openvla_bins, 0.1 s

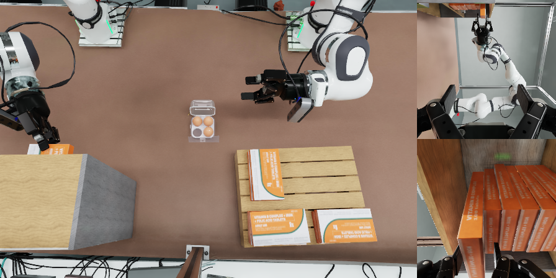R -432 26 680, 51 82 -27, 1 31 95, 44. L 98 -143 715, -100 4 -2, 1 -31 -95, 87. Camera 1040, 0 -32 -95

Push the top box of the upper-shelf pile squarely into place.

129 125 130 128 128 128 126 128 128 128 128 128 128 254
